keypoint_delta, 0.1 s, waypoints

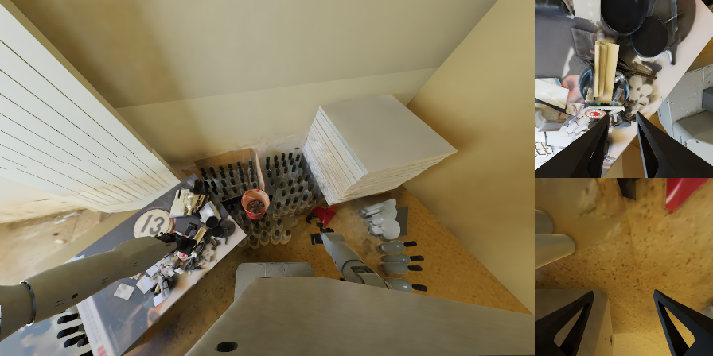R 380 1155 164, -1 100 0, 100 1 1, 89. L -396 884 98, 9 99 6, 95 -7 -31, 38. Base. Camera 1002, 1 86 51, 100 -1 0

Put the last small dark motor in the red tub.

R500500500499500500499500500 L478504484504499499495500502 B500500500
